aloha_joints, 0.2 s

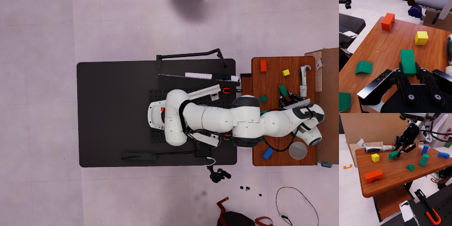R joints 0 45 -3 -96 49 109 34, 576 127 34, -26 70 -66, 93 36 2, 31. Camera 9 69 2018, -3 -3 -100, 100 2 -3
[-0.008, 0.785, -0.052, -1.682, 0.857, 1.897, 0.592, 0.35]

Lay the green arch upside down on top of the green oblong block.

[0.105, 0.626, -0.104, -1.841, 0.813, 2.066, 0.697, 0.00]
